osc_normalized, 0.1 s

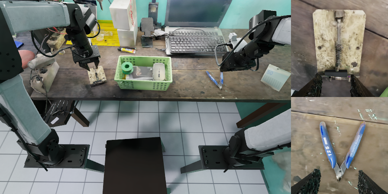R 342 -355 95, 32 3 -95, 10 -100 0, 45. L 363 237 77, 5 4 -100, 36 -93 -1, 34. Camera -79 -7 551, 52 1 -86, 1 -100 0

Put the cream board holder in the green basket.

[0.000, 0.000, 0.000, 0.000, 0.000, 0.000, 0.05, -0.007, 0.000, -0.045, 0.000, 0.000, 0.000, 0.28]
